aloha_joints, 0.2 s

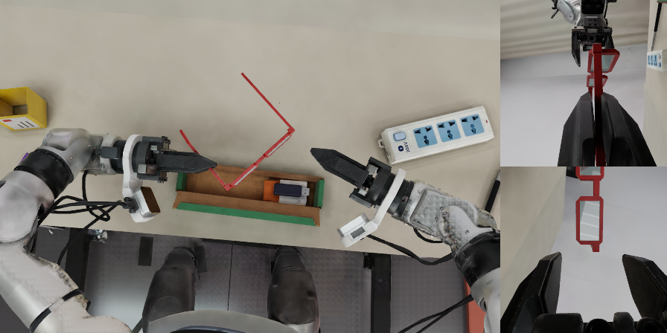R joints -100 -81 122 -5 -28 -28 -49, 292 -84 186, 37 93 -10, -18 17 97, 45. L joints -76 67 -100 20 51 -45 79, 259 67 163, 3 -98 17, 17 -16 -97, 5. Camera 132 -12 852, 19 3 -98, 14 -99 0
[-1.318, 1.162, -1.745, 0.346, 0.883, -0.793, 1.371, 0.07, -1.752, -1.410, 2.125, -0.082, -0.490, -0.486, -0.854, 0.55]

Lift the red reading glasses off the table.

[-1.318, 1.162, -1.744, 0.346, 0.883, -0.794, 1.372, 0.00, -1.748, -1.384, 2.117, -0.090, -0.467, -0.458, -0.832, 0.54]
